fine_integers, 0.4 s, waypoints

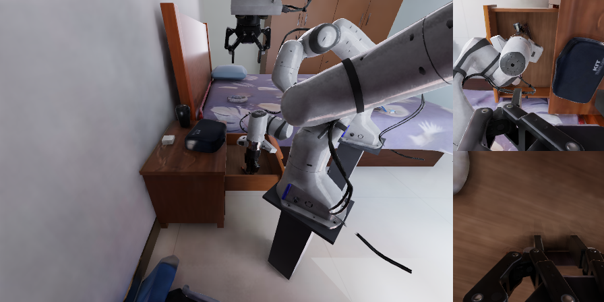R 300 178 -150, 1 6 -100, -90 43 1, 40. L 311 253 401, 12 -12 -99, 71 70 0, 89. Camera -135 791 484, 59 -58 -55, -70 -71 0
30005,17763,-15028,-16504,26240,620,4001,31122,25315,40144,11493,27526,-1005,8880

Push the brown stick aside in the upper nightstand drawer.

33956,26382,-15264,-15019,25672,2495,4036,31135,25336,40132,11490,27527,-1000,8880
